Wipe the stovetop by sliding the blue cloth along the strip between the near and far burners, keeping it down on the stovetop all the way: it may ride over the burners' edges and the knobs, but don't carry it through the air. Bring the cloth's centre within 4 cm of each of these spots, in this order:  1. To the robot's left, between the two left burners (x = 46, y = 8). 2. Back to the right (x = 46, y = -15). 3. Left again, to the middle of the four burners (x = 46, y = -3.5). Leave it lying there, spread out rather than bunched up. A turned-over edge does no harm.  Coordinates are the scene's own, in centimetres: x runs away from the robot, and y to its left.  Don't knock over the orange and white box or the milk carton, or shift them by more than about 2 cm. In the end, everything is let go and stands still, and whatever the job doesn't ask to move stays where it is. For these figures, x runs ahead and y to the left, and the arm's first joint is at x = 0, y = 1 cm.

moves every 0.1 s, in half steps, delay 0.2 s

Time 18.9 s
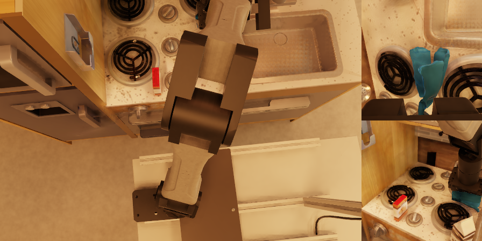C579 R508687353495590544512544411007

R431484478502506501493
R430480479503506499493
R431482478503506499493
R458486479502506501493
R482492473500508500493
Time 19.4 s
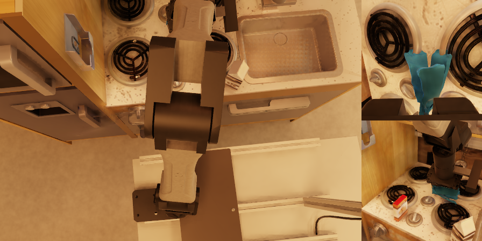C579 R491688350492590542515543411007

R495498468500508500493
R498504460
R498506460
R501506462
R503498471
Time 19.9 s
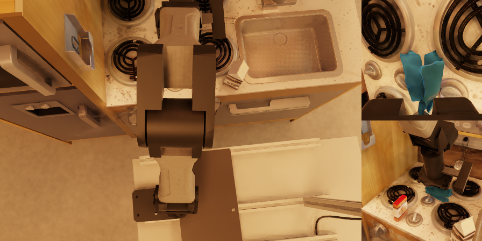C579 R486690347493591542512542410007

R503500471
R503504471
R503510466
R504514464
R504518462
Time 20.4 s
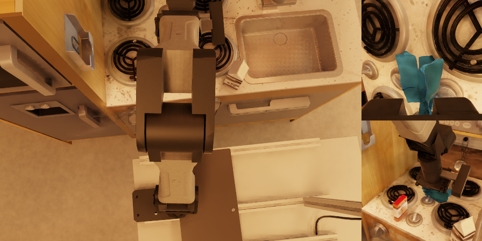C579 R486691346494590544512544411007

R504516462
R504516462493500500493
R504514462493500500493
R504514462493500500493
R504514462491500499493
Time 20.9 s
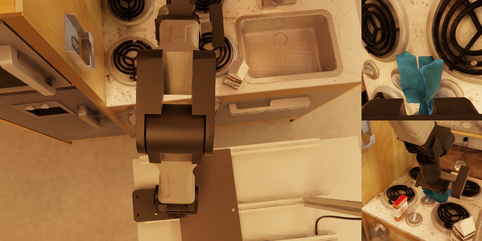C579 R486691346494588546512547412007

R504514462491500499493
R503514466491500499493
R503516473493500500493
R503514481493500500493
R503514485493498500493
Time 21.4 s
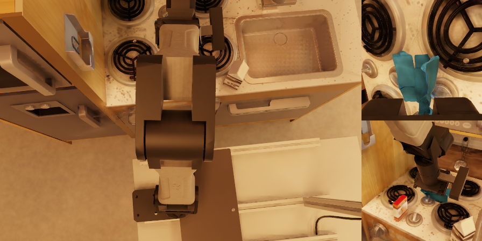C579 R486691344494588546512547412007

R501514488
R501512488
R499512490
R499512490
R499512490
R501512491
R501512491
R501512491
R501512491
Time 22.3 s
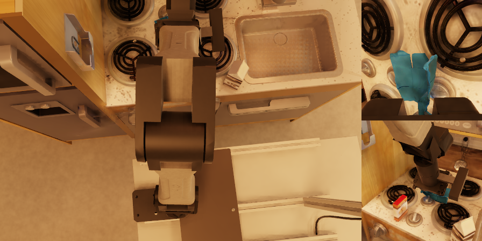C579 R486691343493589546512546412007

R500510493
R500510493
R502510494
R501510496
R501510496
R501510496
R501510496
R501510496
R501510496
R501508496
R501508496
R501508496
R500502507
R499496519
R501496527
R501498534
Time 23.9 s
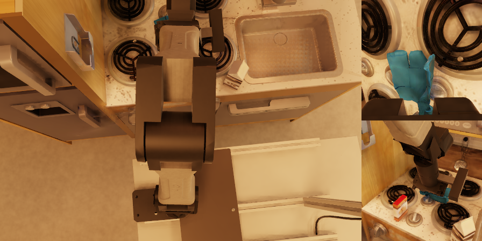C579 R486692342493590544512545411007

R501500532
R503500528505502496493
R504498522505502496514
R507498519505502496508
R507498514505502496514
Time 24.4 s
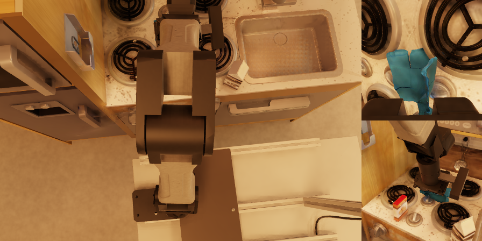C579 R485692343491590542512543410007

R507490514508502496500
R508488506509504494500
R511482502509504494500
R514468497510504492500
R514458497509506489500
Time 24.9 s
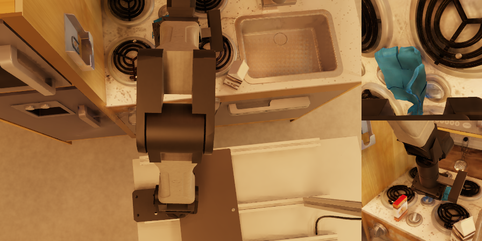C579 R484694341489591539512541409024

R516430498512506489500
R514396512520504492500
R509360526529504496500
R506344535536502497500
R503356543534502499500
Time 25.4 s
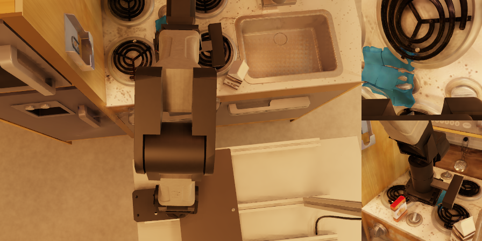C579 R485691328492595529513530405021

R503366553536502500500
R503386564537504498500
R503402567537504498500
R503414567536504500500
R502418566533504501500
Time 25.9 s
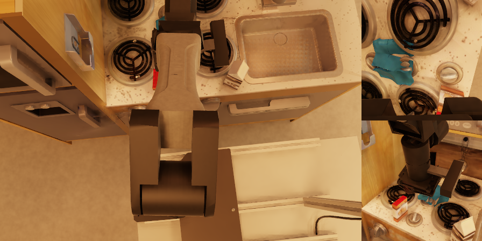C579 R485680324493595529514530405021

R502418566533504501500
R503418567534504499500
R502426559532504499500
R502450540522502500500
R499480519509502501500
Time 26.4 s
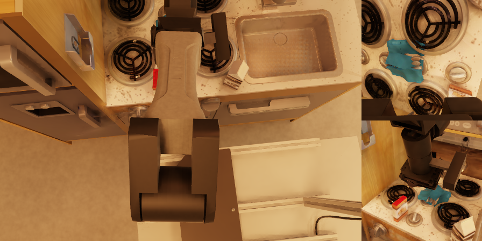C579 R486674328493593537514538408021

R498498506
R501502503
hold
hold
hold
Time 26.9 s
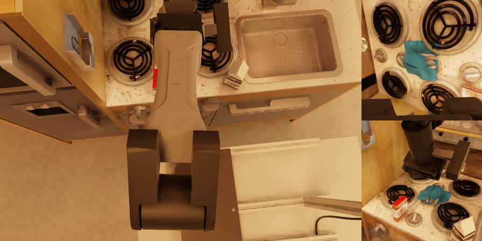C579 R486670332494590543513544411021

hold
R505514511500500500478
R511526524502500501478
R521550533502500501492
R528570538
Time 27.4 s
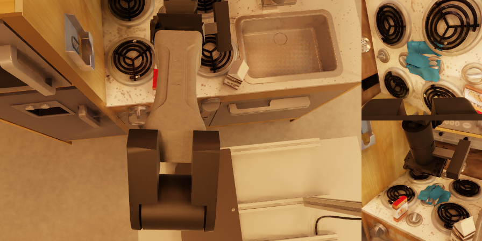C579 R486669334494589546512546412004

R524568526494496501500
R521572523494494501500
R519570532499492502500
R517568528498492503500
R513574521493492503500
